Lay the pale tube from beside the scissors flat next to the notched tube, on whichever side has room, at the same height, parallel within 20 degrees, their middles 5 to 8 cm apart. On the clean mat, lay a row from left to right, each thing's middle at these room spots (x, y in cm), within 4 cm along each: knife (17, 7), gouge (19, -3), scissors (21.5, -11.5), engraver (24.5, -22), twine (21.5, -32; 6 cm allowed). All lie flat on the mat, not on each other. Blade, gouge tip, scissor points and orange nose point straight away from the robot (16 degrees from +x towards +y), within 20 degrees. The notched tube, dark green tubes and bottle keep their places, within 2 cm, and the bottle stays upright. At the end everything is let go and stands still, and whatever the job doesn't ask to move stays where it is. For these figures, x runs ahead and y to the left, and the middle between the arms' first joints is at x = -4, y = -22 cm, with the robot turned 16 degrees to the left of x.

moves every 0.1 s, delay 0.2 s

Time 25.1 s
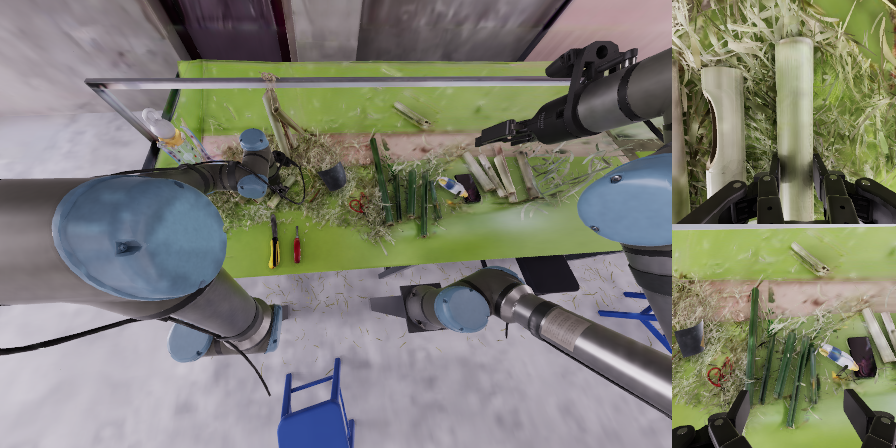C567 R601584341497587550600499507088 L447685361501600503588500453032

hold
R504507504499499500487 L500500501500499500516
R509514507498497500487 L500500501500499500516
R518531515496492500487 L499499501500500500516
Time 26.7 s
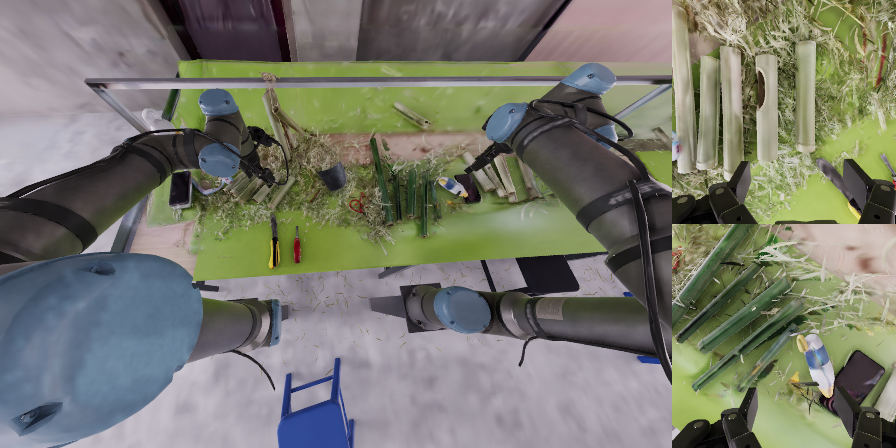C567 R634638367491599508570500572075 L435653355501600501589500454086

R523558518496487494500 L477481490
R515544512498493497500 L489491495
R510534507499497499500 L495496498
R505516503
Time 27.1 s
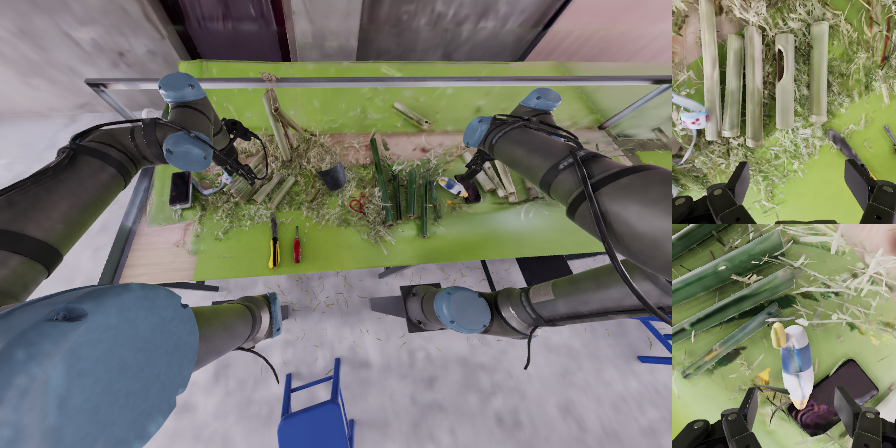C567 R644660374499600501554500584075 L425644351501600500589500454087

R502507501
hold
hold
R502508500496498502500
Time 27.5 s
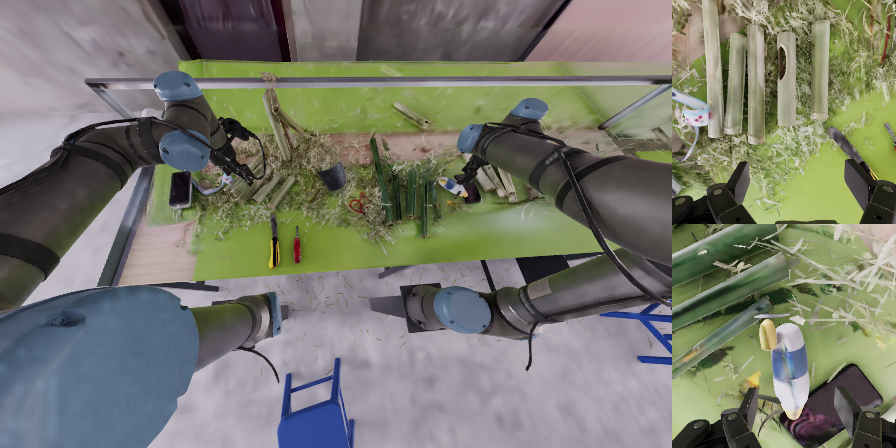C567 R645666375500600500552500585075 L424644350501600500589500454087

R503516501492496504500
R503525501490494506500
R500528499491494505500
R499524498495497503500
R499518498
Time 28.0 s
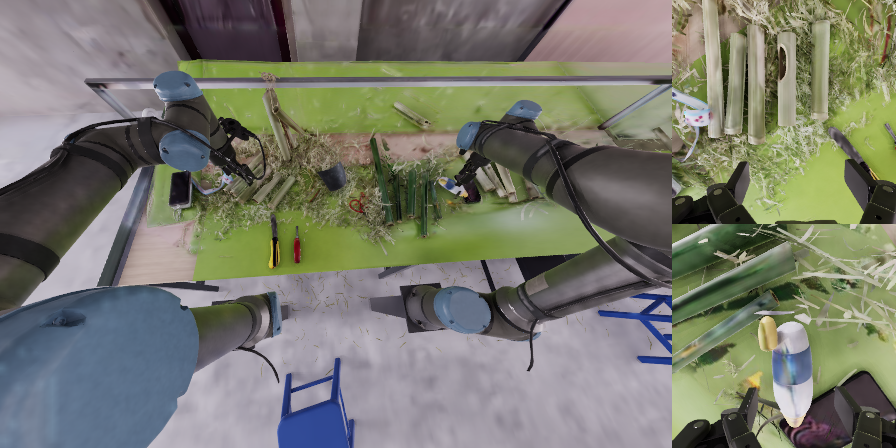C567 R646672375495599491548510587075 L424644350501600500589500454087

R499513499
R499514498
R499510499
R499506499
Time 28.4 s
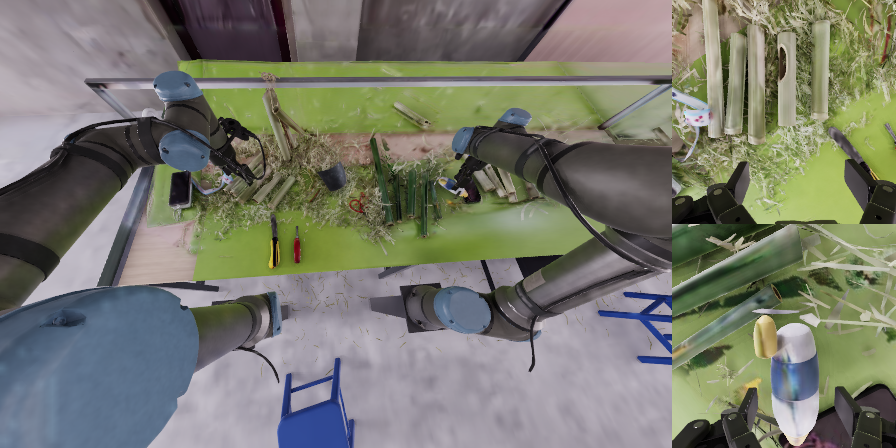C567 R646678375494599488546513588075 L424644350501600500589500454087

R499502500500500500460
R499501500499500500460
R499500501500500500460
R500499501500500500460
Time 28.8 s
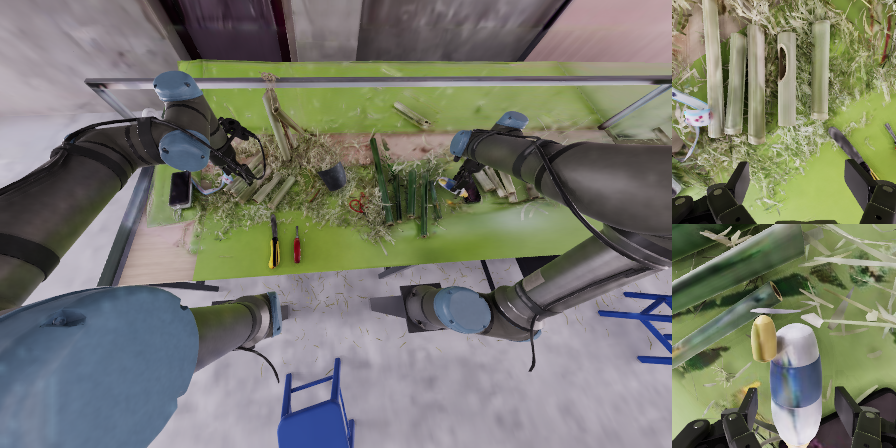C567 R646681374494599488546514588067 L424644350501600500589500454087

R500499501500500500460
R500498500500500501460
R500499500500500501460
hold
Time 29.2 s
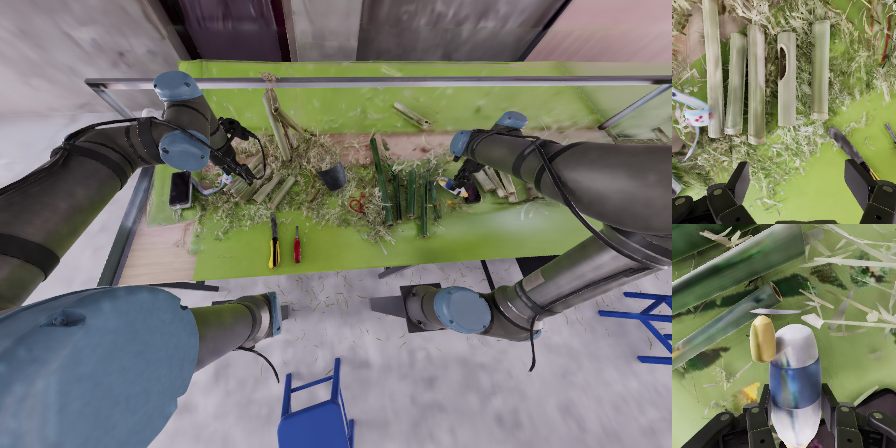C567 R646681374494599487546514588048 L424644350501600500589500454087

hold
R500490500
R500480500
R496460498500498499490
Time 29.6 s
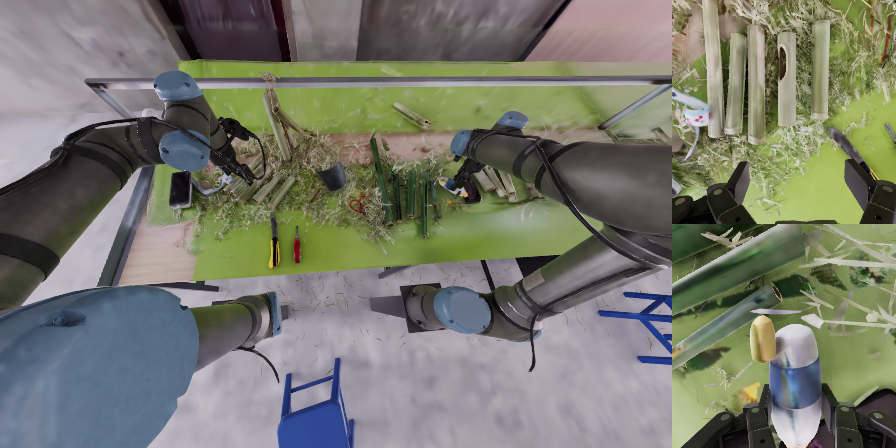C567 R646680374493599487546514588048 L424644350501600500589500454087

R491449496500497499490
R473451487501490498490
R458462479502485498490
R441481468503478496490
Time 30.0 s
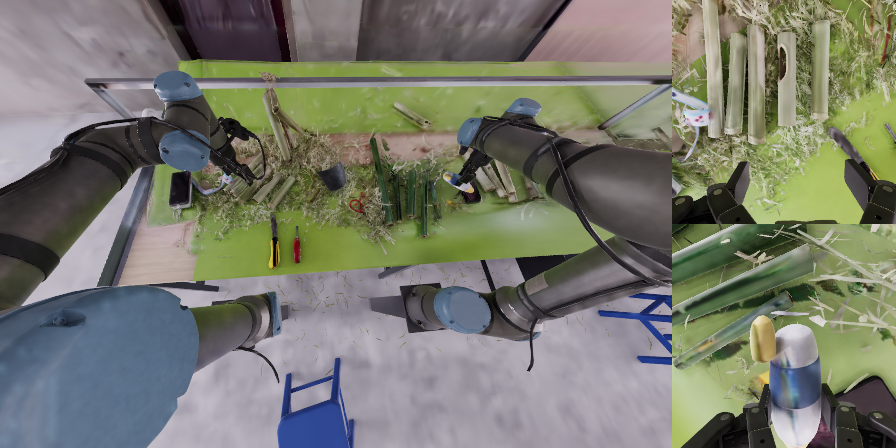C567 R643667373494599487544514589048 L424644350501600500589500454087

R436492465504475496490
R433501463505470495490
R433500464505468496490
R433500464506465495490
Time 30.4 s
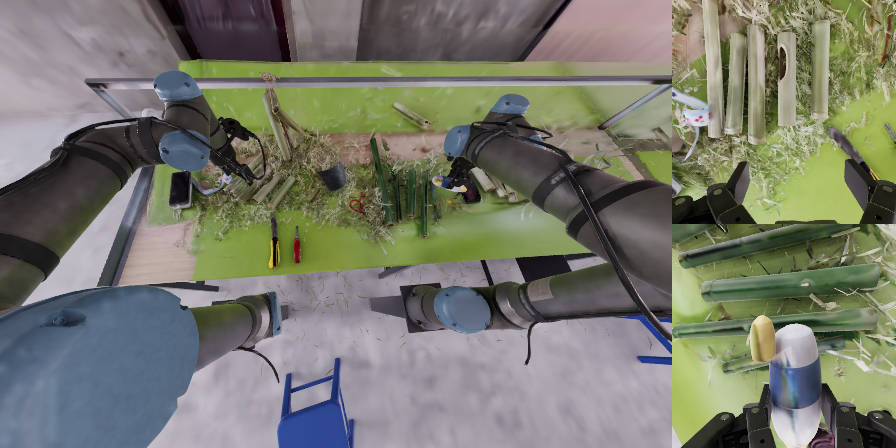C567 R623660362502600490519509598048 L424644350501600500589500454087

R432500464506464496490
R432501464507462497490
R432500464507462498490
R431500464508461499490
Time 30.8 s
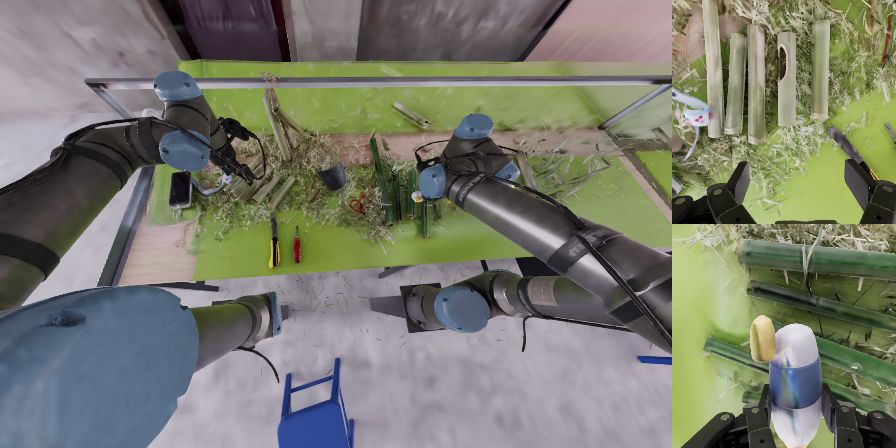C567 R599661349510600500476502597048 L424644350501600500589500454087

R431500464509461499490
R431501464509462501490
R431501464508462501490
R431501464507464502490
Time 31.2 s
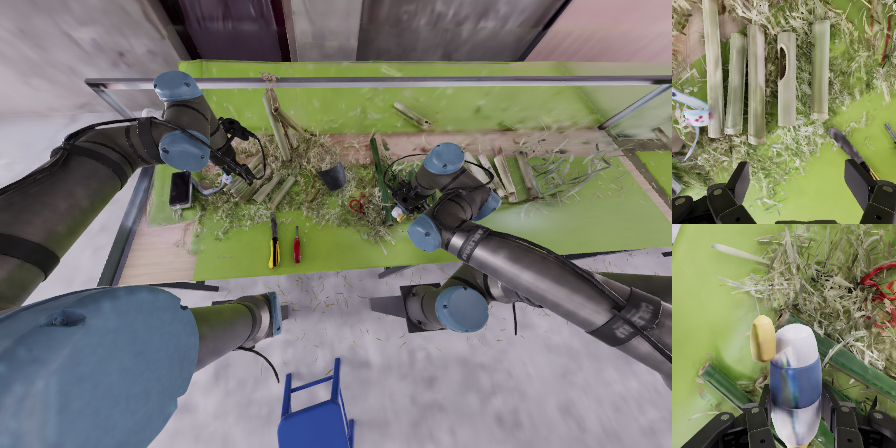C567 R577661338508599513438495578048 L424644350501600500589500454087

R430501463507464502490
R431501463506467504490
R431501463505468504490
R436509466504473504490
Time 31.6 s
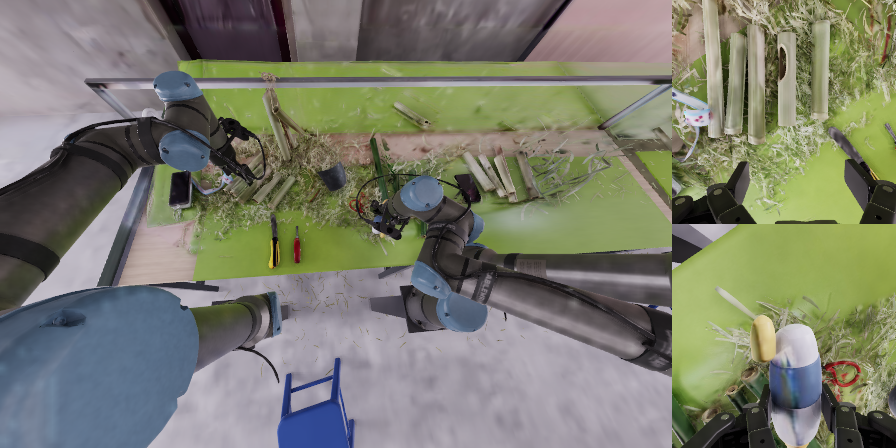C567 R549661323496597525408487536048 L424644350501600500589500454087

R440518468504476503490
R460537478503483502490
R475548486502486502490
R493547495501493501490
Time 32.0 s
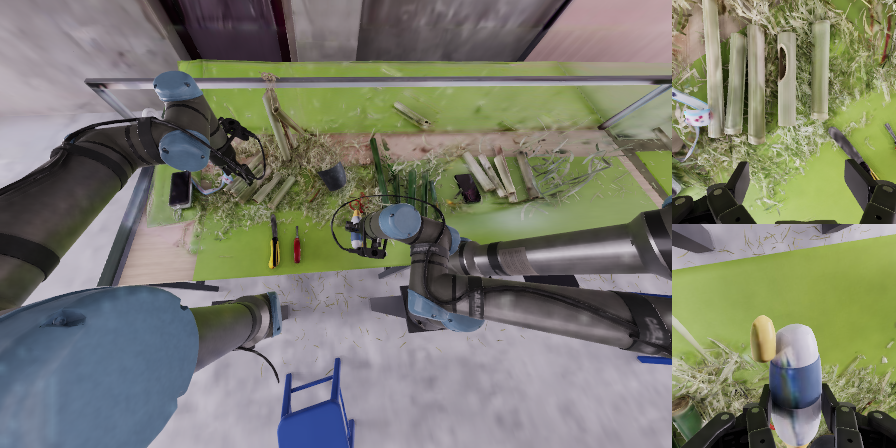C567 R526665311482595526402481503048 L424644350501600500589500454087

R497536497500497500490
R500523500
R500518500
R500509500
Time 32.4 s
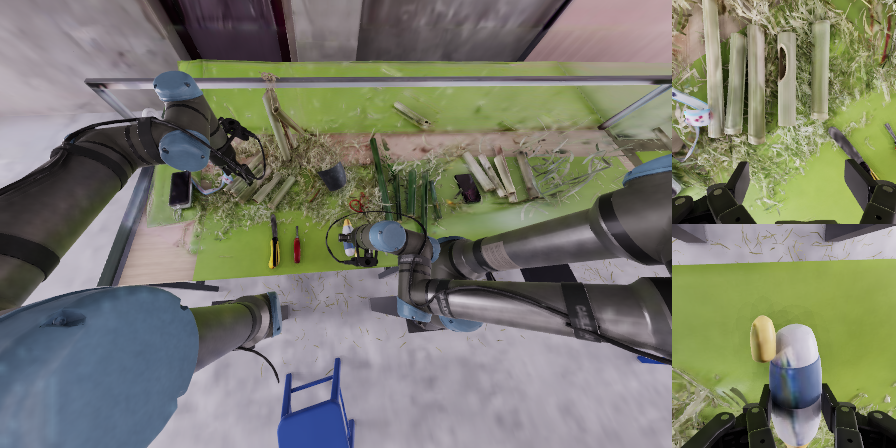C567 R522680309479594526402480494048 L424644350501600500589500454087

R501505500
hold
hold
hold
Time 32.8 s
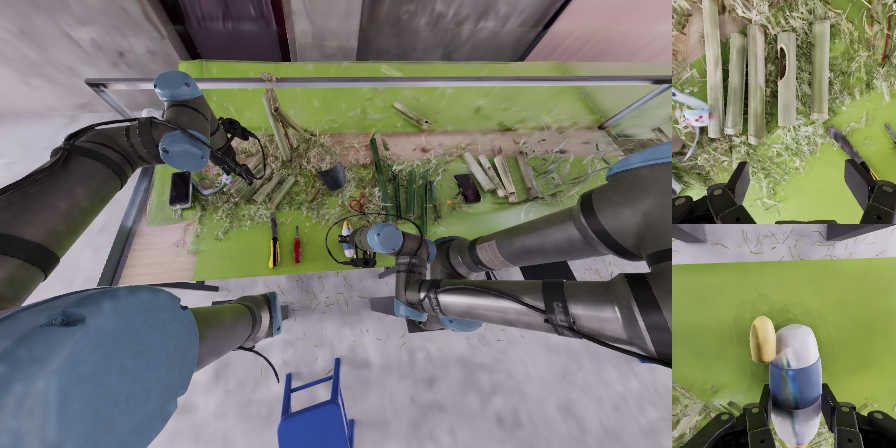C567 R522683309479594526402480494048 L424644350501600500589500454087

hold
R501500500500500500522
R501500500500500500522
R500500500500500500522
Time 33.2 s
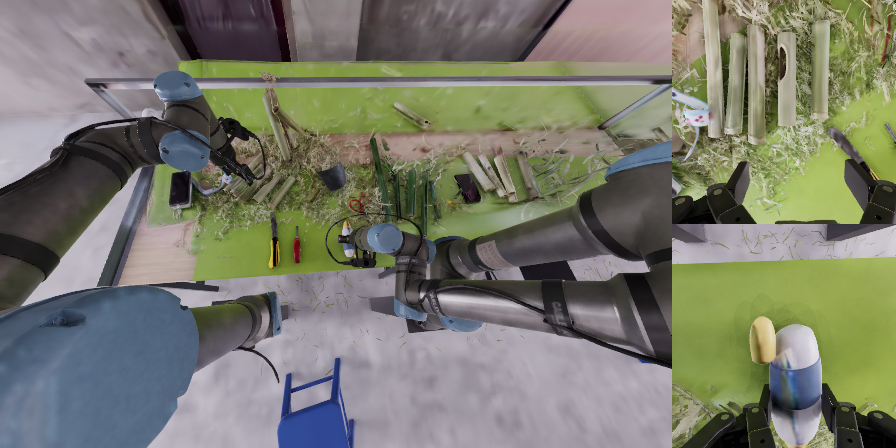C567 R522684309479594526402480494048 L424644350501600500589500454087

R500499500500500500517
R500489500
R499479500
R499460503500501500505
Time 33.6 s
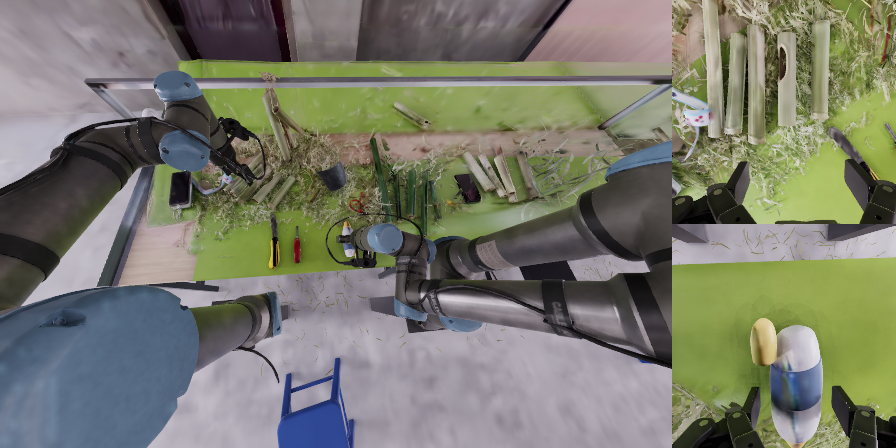C567 R522684309480594526402480494070 L424644350501600500589500454087

R500448507500503500505
R504449527499512500505
R508460544497519499500
R513480565495528498500
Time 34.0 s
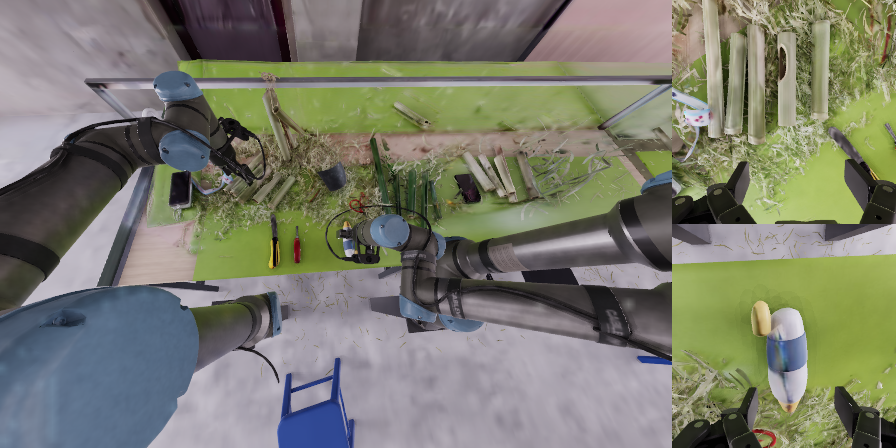C567 R523670311481595526402481497075 L424644350501600500589500454087

R515490571494532497500
R517499577493539498500
R516499577493541498500
R516499577492544500500
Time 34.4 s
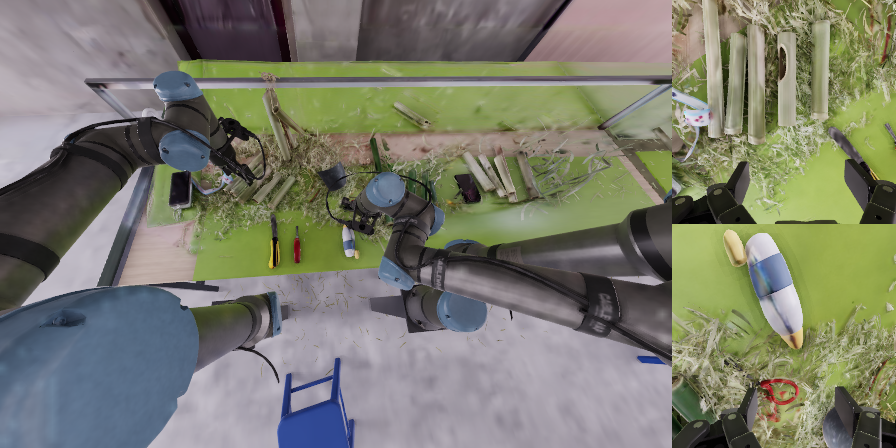C567 R527662333492596525406484532075 L424644350501600500589500454087

R516500576492545500500
R516499576492546502500
R516500576492545503500
R516499577493543504500
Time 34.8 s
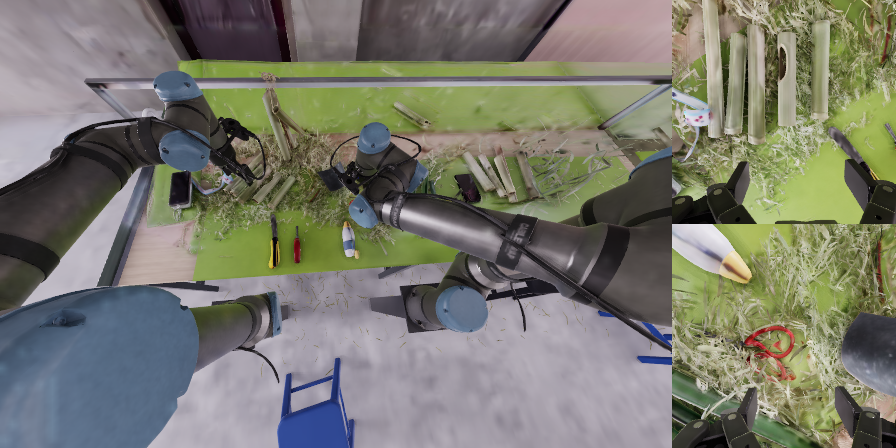C567 R533662360504599516437490577075 L424644350501600500589500454087

R516500576494542505500
R515504576495539505500
R515509575496536505500
R513523565497528504500
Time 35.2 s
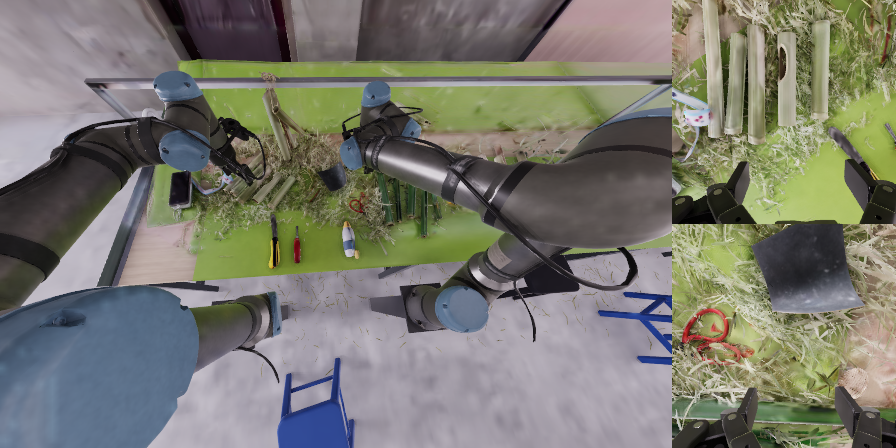C567 R539661385505600506480495598075 L424644350501600500589500454087

R511534555498523503500
R507536534499512502500
R503529522500505501500
R501515507
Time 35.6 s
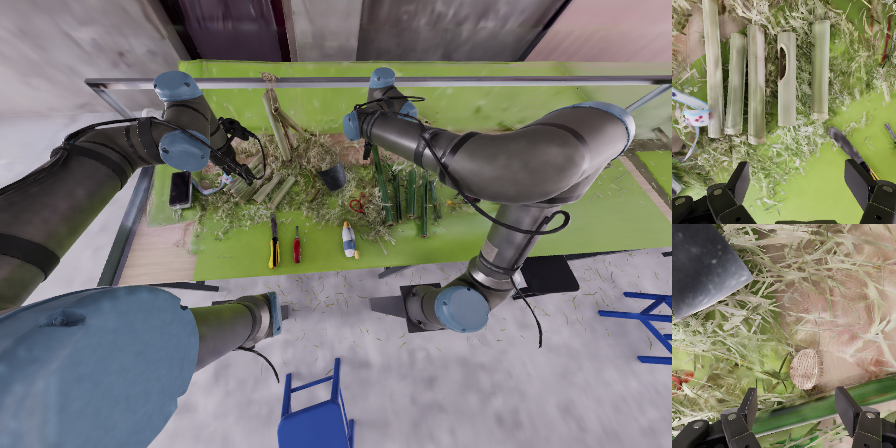C567 R544670410501600500522500598075 L424644350501600500589500454087

R500508503
hold
hold
R501508500500502500500
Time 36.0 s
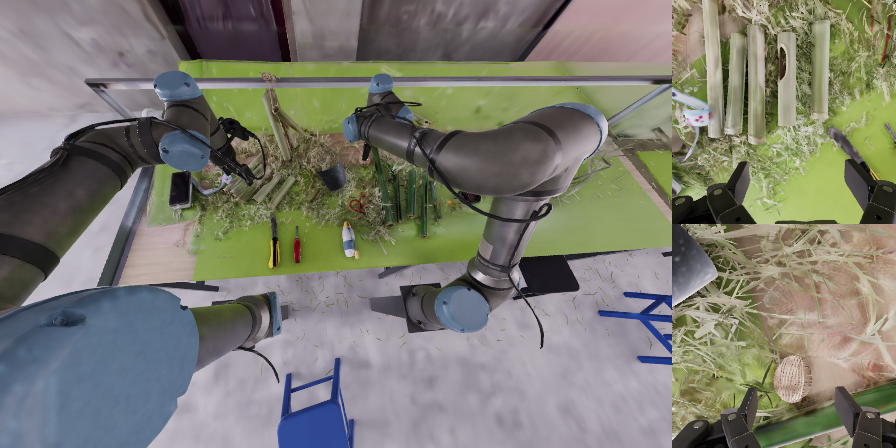C567 R545675414500600500523500597075 L424644350501600500589500454087

R503516499500503500500
R504522498500503500500
R503521498
R501518499
R501517499
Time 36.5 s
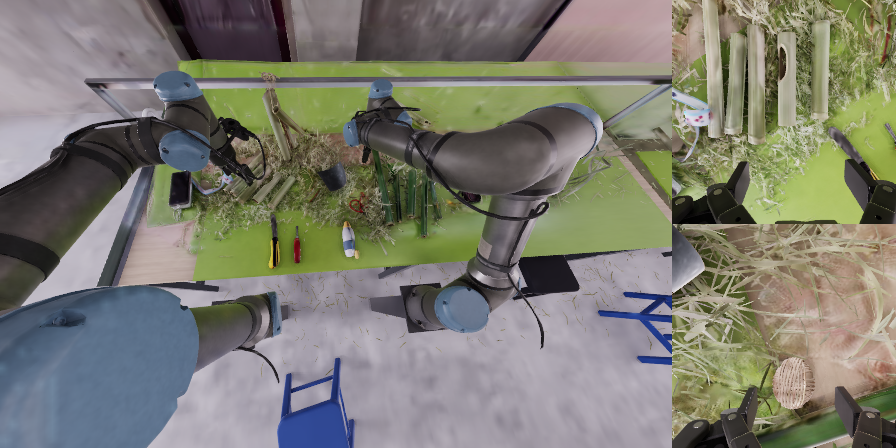C567 R546680413500600500526500597075 L424644350501600500589500454087

R501512500
R501509500
R500504500499501500460
R500502500500501500460
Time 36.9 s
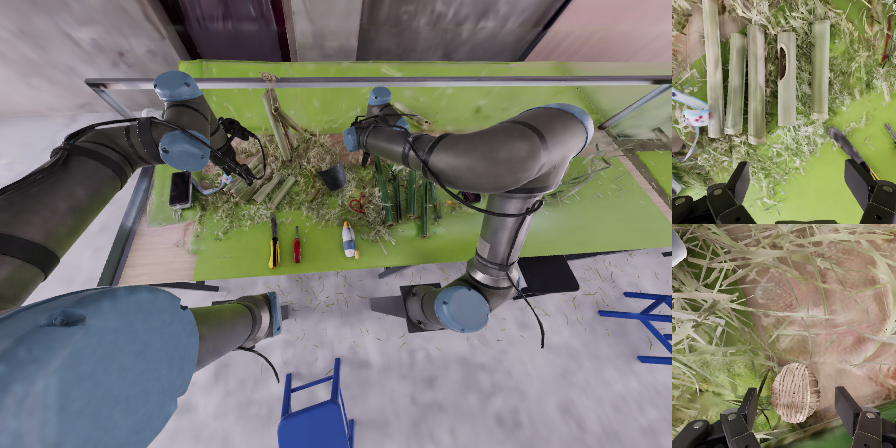C567 R546685413500600500526500596075 L424644350501600500589500454087

R500500500500501500460
R500500500500500500460
R499499500500500500460
R499499500500500500460
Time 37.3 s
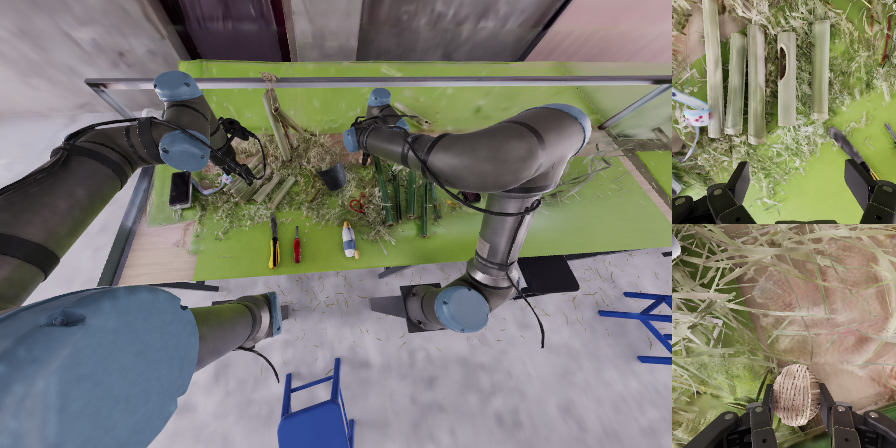C567 R546686413500600500527500596043 L424644350501600500589500454087

R500499500500500500460
R500500500500500500460
hold
hold
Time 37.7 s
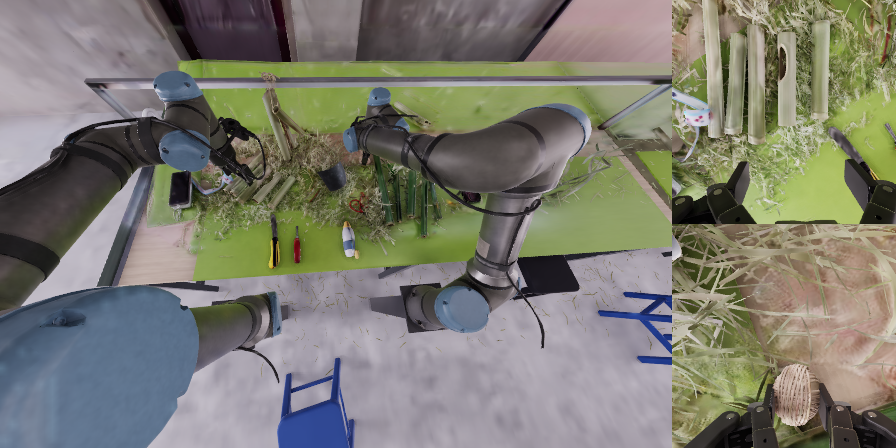C567 R546686413500600500527500596042 L424644350501600500589500454087

R500489500
R500479500
R500460493
R500449486
R500454462500502500490
R501470443500504500490
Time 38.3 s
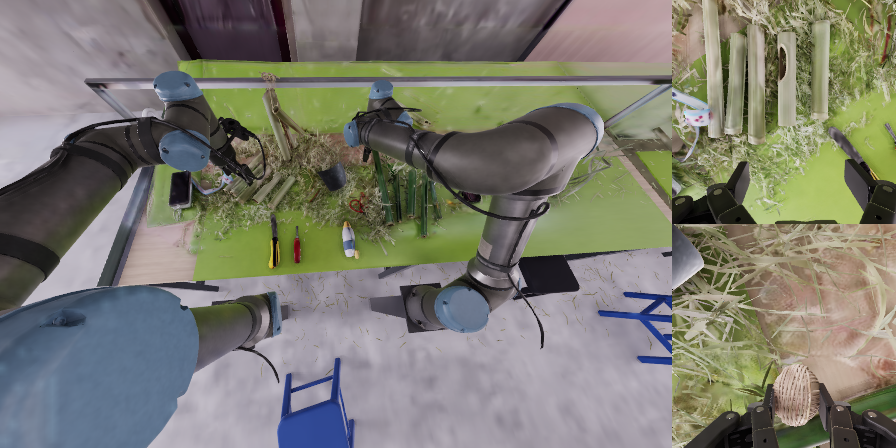C567 R546677412500600500527500596042 L424644350501600500589500454087

R502488425500507500490
R501495422500507500490
R502501419500508500490
R501501419500508500490
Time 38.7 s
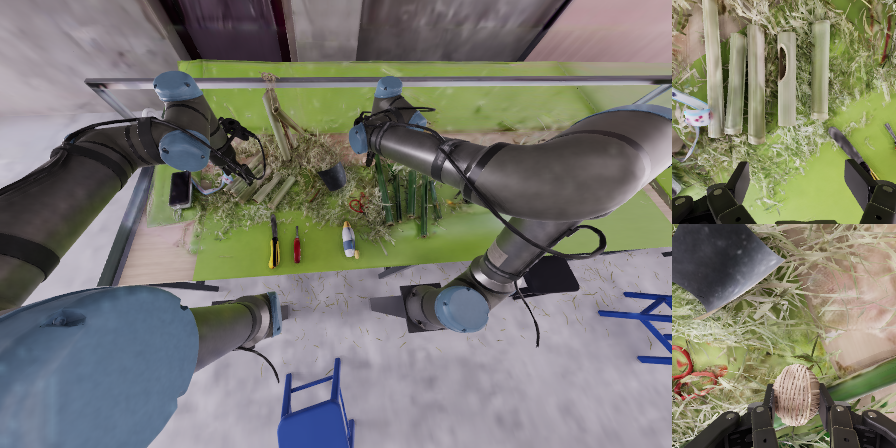C567 R546667391500600500532500595042 L424644350501600500589500454087

R502501419500509501490
R501501419500509501490
R502501419500509500490
R501501419500509500490
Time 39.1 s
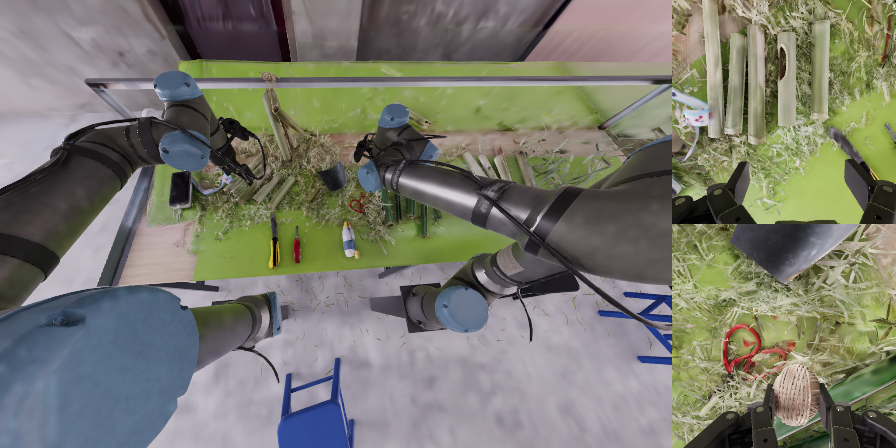C567 R547667362500600500542500591042 L424644350501600500589500454087

R501501420500509500490
R502502419500509500490
R502504420500507500490
R502506420500507500490
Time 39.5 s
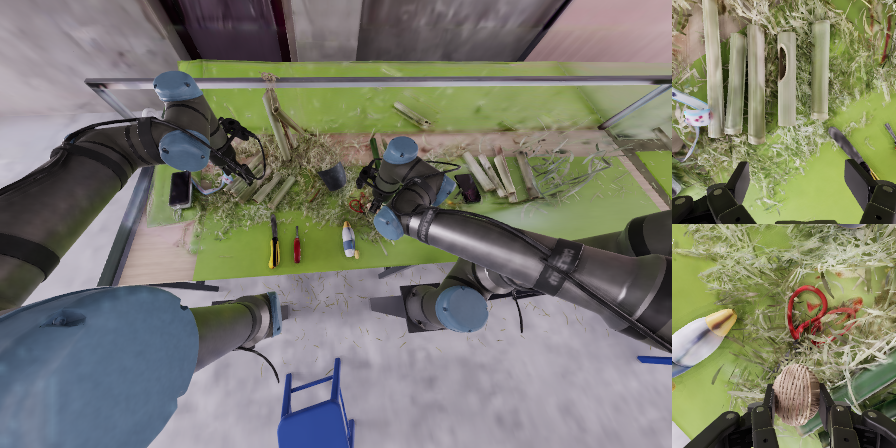C567 R547668333500600500552500585042 L424644350501600500589500454087

R501521435500505500490
R501535450500504500490
R501542474
R501536487
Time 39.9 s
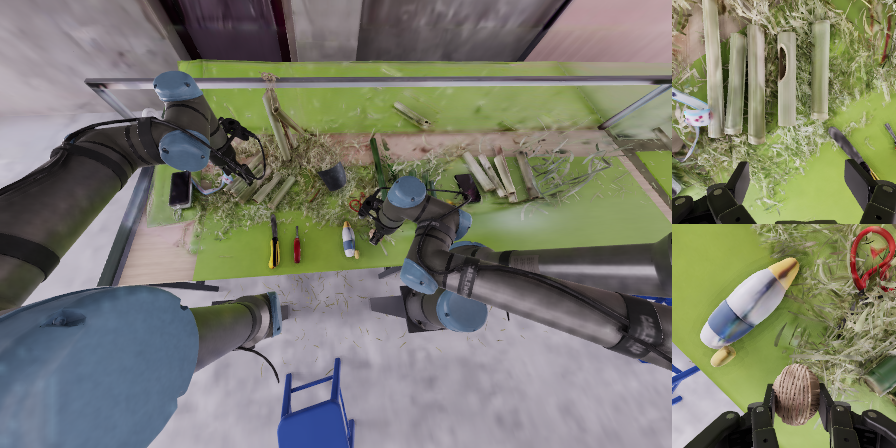C567 R548672307500600500559500581042 L424644350501600500589500454087

R500526498
R500520499
R500510500
R501505500
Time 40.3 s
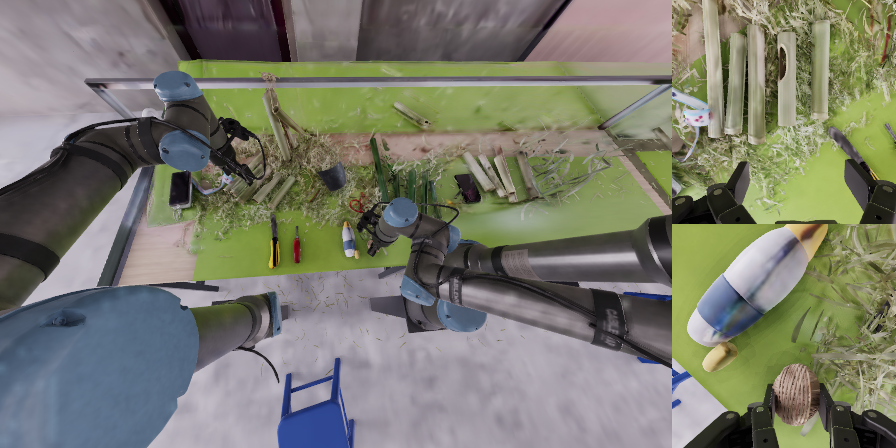C567 R548684302500600500560500580042 L424644350501600500589500454087

hold
hold
R500500499500500500522
R500500499500500500522
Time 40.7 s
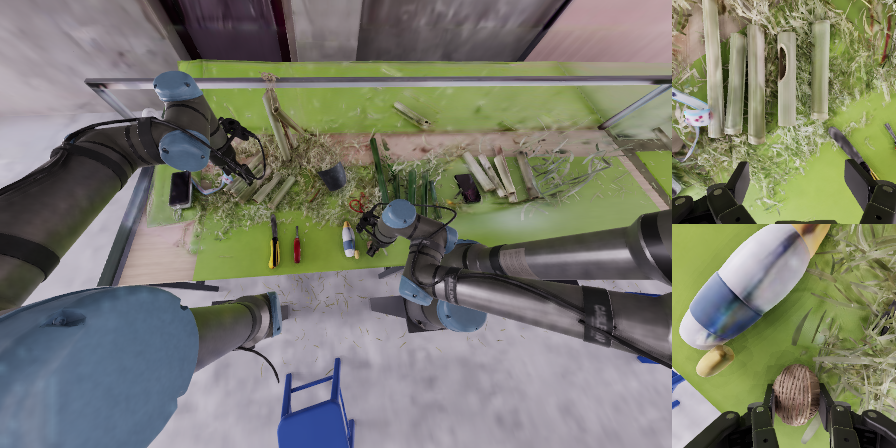C567 R548686302500600500560500580042 L424644350501600500589500454087

R500500499500500500522
R501500500500500500517
R500489501
R500479501
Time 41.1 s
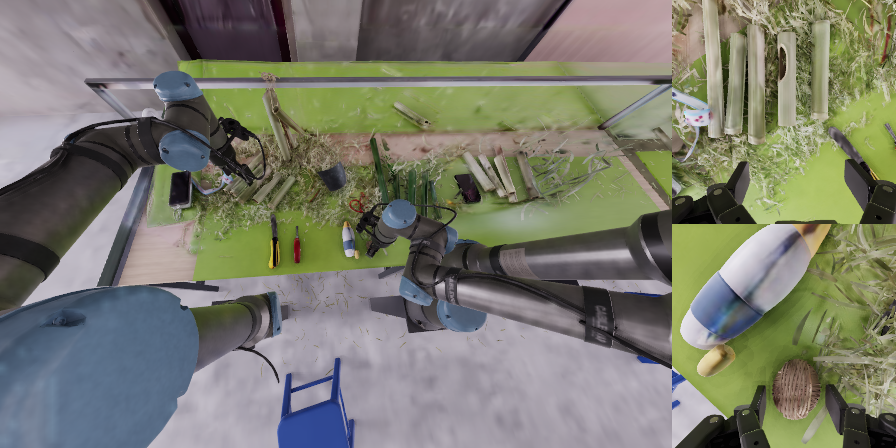C567 R548686302500600500560500580062 L424644350501600500589500454087

R497462514500503500500
R496454526500506500500
R492462552500522500500
R490478568501535500500
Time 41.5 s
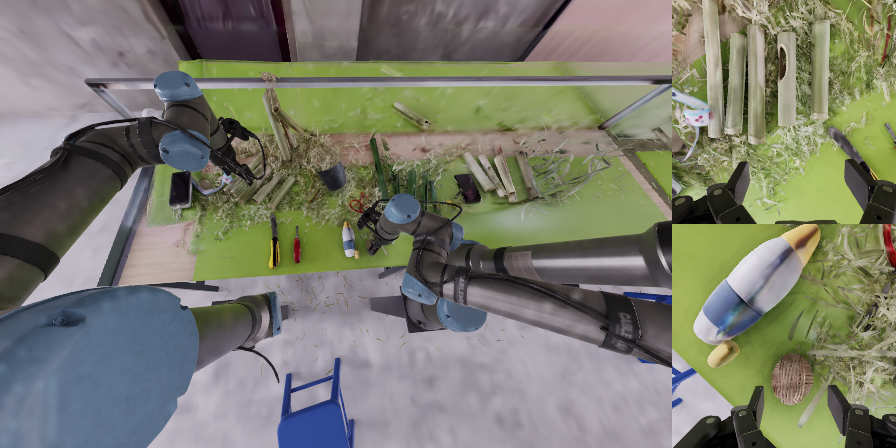C567 R548677304500600500561500579063 L424644350501600500589500454087

R489495582500548500500
R489498583500551500500
R490509576500545500500
R491518569500538500500
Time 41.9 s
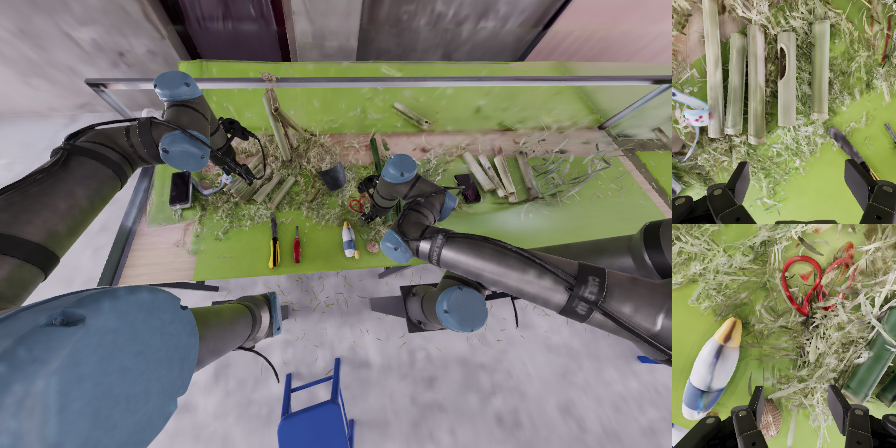C567 R545670328500600500589500546063 L424644350501600500589500454087

R494524547501520500500
R496524532500509500500
R498514512
R499506507
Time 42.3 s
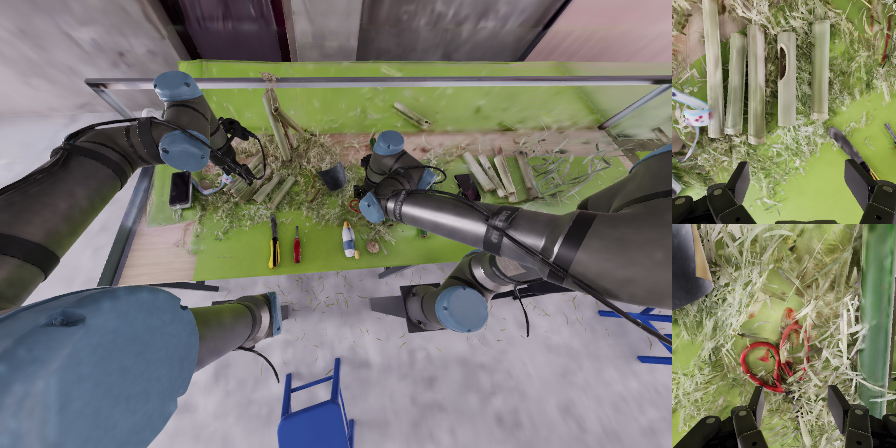C567 R542675350500600500600500506063 L424644350501600500589500454087

hold
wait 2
R499508500501498500500
R500516500501495500500
R501522499500494500500
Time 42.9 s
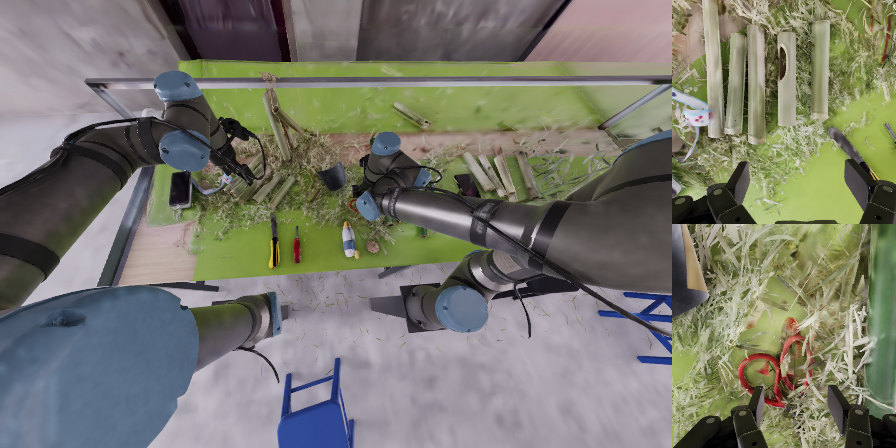C567 R542678353500600500600500506063 L424644350501600500589500454087

R501520500500495500500
R501518499
R501517499
R501512499
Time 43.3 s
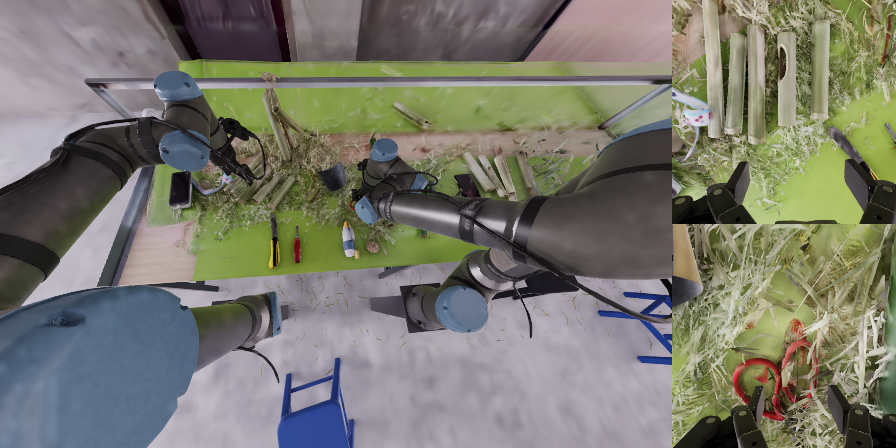C567 R542684353500600500599500512063 L424644350501600500589500454087

R500507499
R500503499500500500460
R501502499499500500460
R501502499499500500460
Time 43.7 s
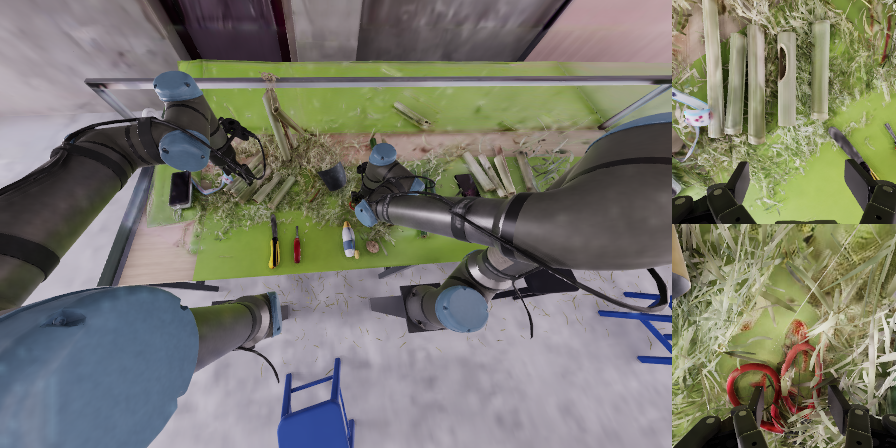C567 R542688353500600500599500513063 L424644350501600500589500454087

R501501500499500500460
R500501500500500499460
R500501500500500499460
hold
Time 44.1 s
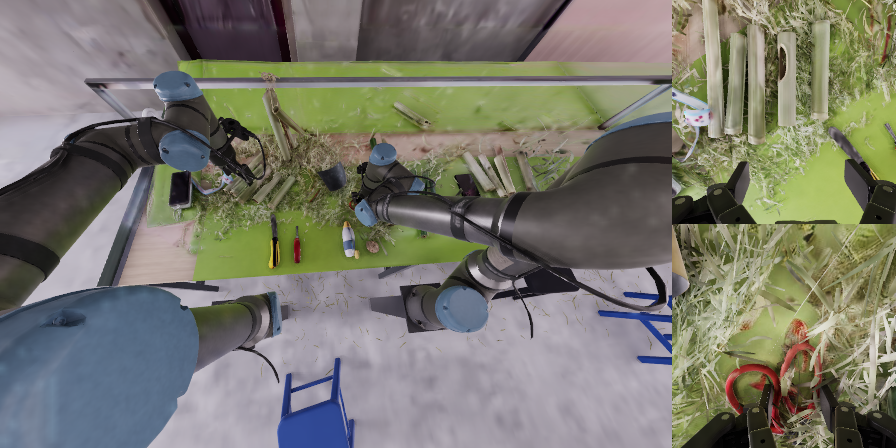C567 R542689353500600500599500513047 L424644350501600500589500454087

hold
hold
R501491499
R501482499
R496462495500496500490
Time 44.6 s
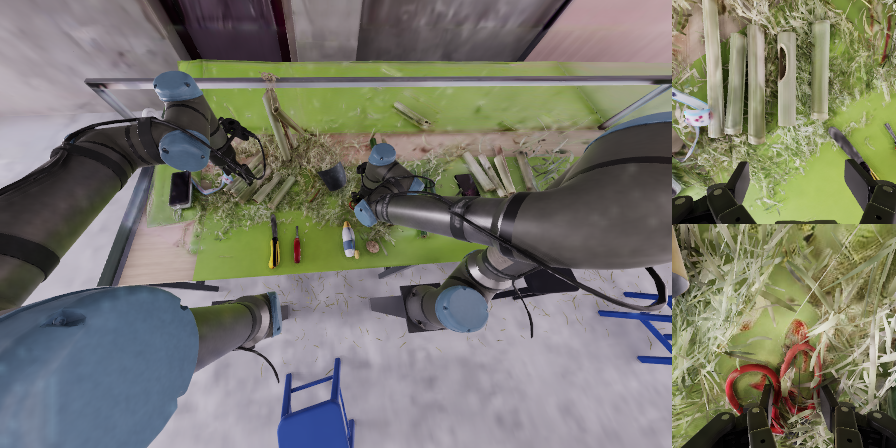C567 R542689353500600500599500512047 L424644350501600500589500454087

R491450492500492501490
R479453479500475501490
R470467470500461501490
R465485463500449500490
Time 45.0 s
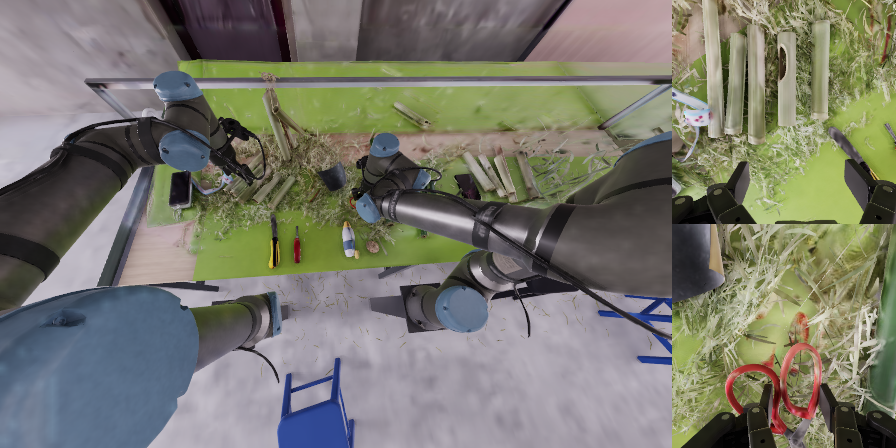C567 R540676350500600500598500520047 L424644350501600500589500454087

R468494465500449500490
R471501467500449500490
R472501468500449500490
R474501470500449500490
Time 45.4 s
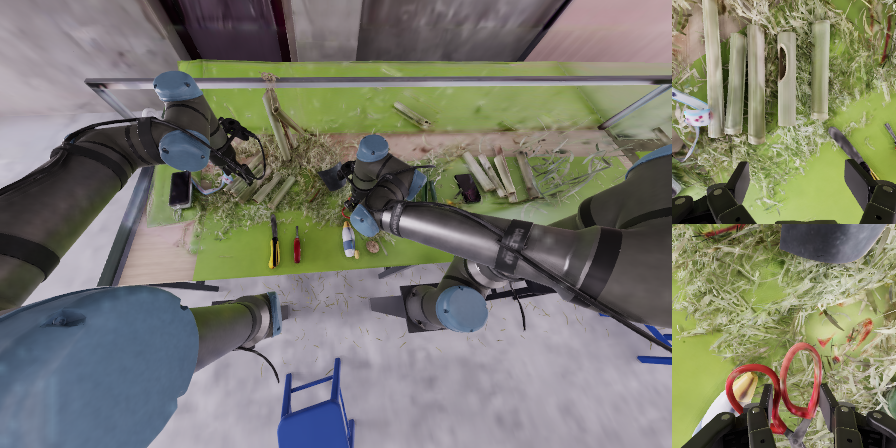C567 R528670338500600500570500571047 L424644350501600500589500454087

R474501471500448500490
R475501472500449500490
R475501471500448500490
R475500471500449500490
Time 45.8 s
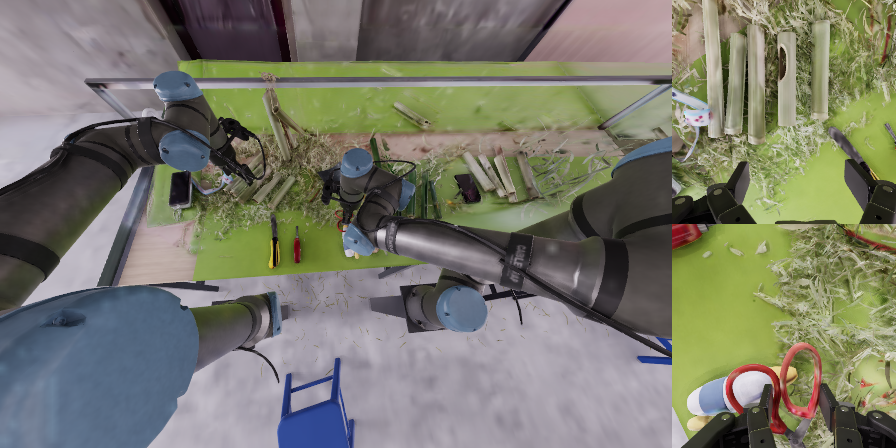C567 R518670327500600500513500599047 L424644350501600500589500454087

R474501471500448500490
R473501470500449500490
R472501469500449500490
R470504466500449500490
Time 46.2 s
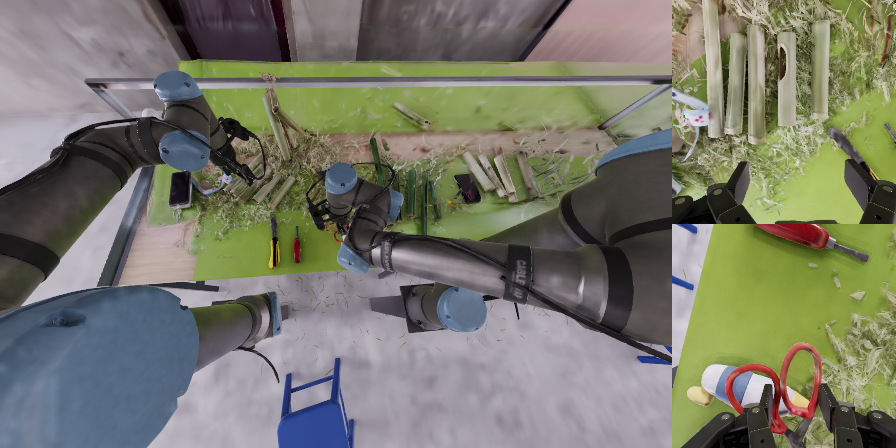C567 R509671317500600500451500587047 L424644350501600500589500454087

R468505465500448500490
R469520467500453500490
R471532470500459500490
R483540481500477500490
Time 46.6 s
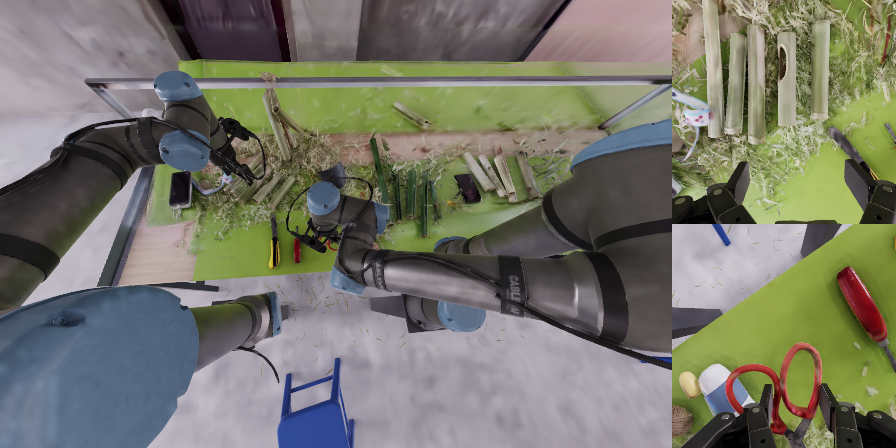C567 R498672305500600500408500540047 L424644350501600500589500454087

R492536490500490500490
R500527498
R500520499
R500509500
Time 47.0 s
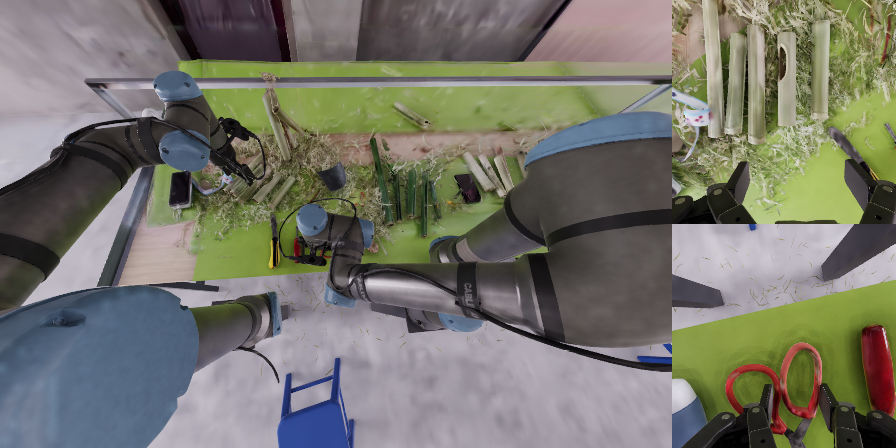C567 R492685299500600500401500513047 L424644350501600500589500454087

R501504500
hold
hold
R500500500500500500517
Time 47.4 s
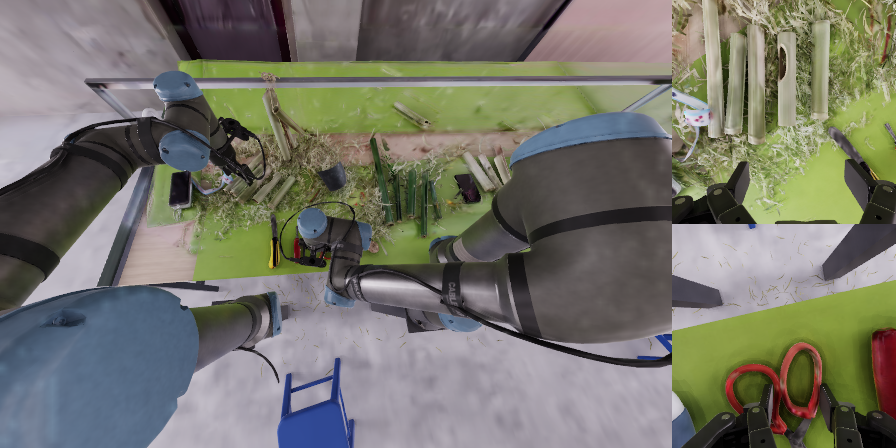C567 R492688299500600500401500513047 L424644350501600500589500454087

R500500500500500500517
R500500500500500500517
R500499500500500500514
R500489500
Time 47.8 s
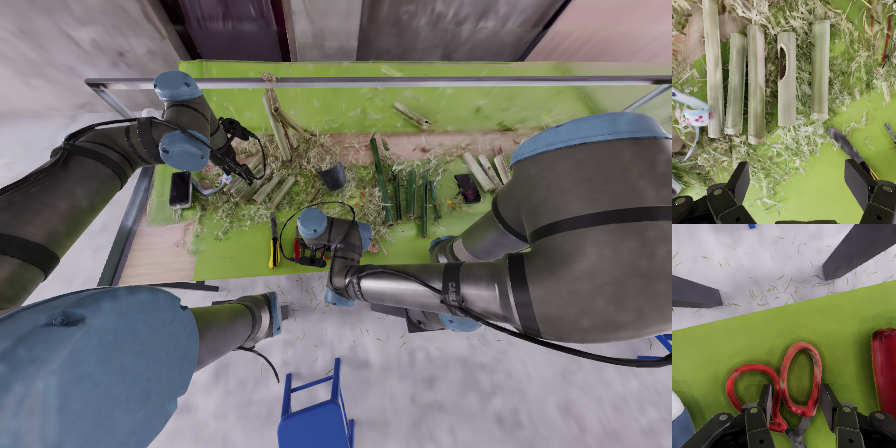C567 R492688299500600500401500513057 L424644350501600500589500454087

R500478500
R501455501500500500524
R502441501500500500524
R513427503500500501524
